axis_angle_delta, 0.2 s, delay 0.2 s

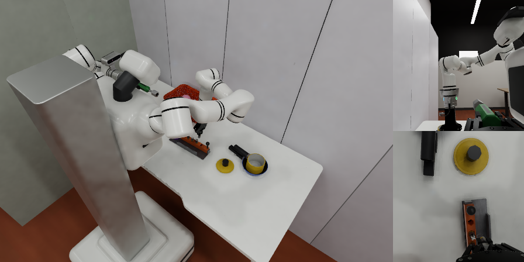R 300 -94 125, -6 9 -99, -100 2 6, 12. L 218 195 325, 0 -99 11, -100 0 -1, 28. Camera -392 -618 1027, 55 43 -72, 62 -79 0

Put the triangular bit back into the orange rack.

right position: 0.3 -0.4 -1.8; rotation: -0.75 -0.46 0.47 3.8; gripper: 0.0
left position: 0.0 0.0 0.0; gripper: 0.1
